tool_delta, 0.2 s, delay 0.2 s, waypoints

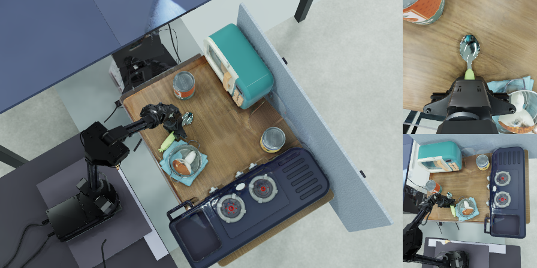R -83 1451 373, 10 99 -9, 78 -14 -61, 19. Camera 1475, 0 97 24, 100 0 0

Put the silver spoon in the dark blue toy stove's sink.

R484524450500498509488
